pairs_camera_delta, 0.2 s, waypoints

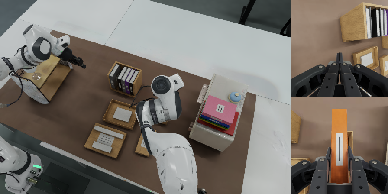R 107 -24 1111, 14 4 99, 96 26 -14, 27. L -364 -181 1246, 54 40 74, 75 15 -64, 1. Camera 1189, 0 -50 -87

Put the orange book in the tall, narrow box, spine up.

R: position x=+0 y=+5 z=+12 rotation rx=-2.4 ry=-0.5 rz=-0.1 grip=-27 | L: position x=+0 y=+0 z=+0 rotation rx=-0.3 ry=+0.4 rz=-0.1 grip=+1
